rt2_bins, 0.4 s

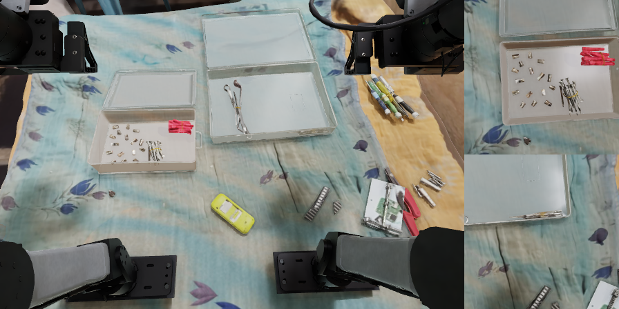R 278 -254 330, 44 0 -90, 0 -100 0, 98. L 281 251 335, 46 -1 -89, 0 -100 1, 98. Camera -31 1 615, 48 -4 -88, -3 -100 2

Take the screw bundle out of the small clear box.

0 128 128 128 128 128 128 0 128 117 96 127 136 137 102
